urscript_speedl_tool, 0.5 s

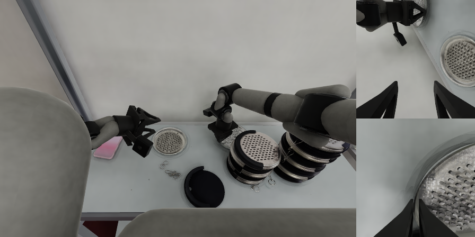R 190 588 463, 4 100 0, 87 -4 48, 6. L -66 416 381, 72 49 48, -39 87 -30, 43. Base. Camera 618, 2 71 71, 100 -2 0

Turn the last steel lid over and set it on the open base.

speedl(in_tool([0.043, -0.115, -0.039, 0.08, 0.06, -0.17]), a=5) # right
rq_move(255) # right
speedl(in_tool([0.001, 0.000, 0.023, 0.00, 0.00, 0.00]), a=5) # left
rq_move(131) # left
set_base([0.000, 0.000, 0.003])
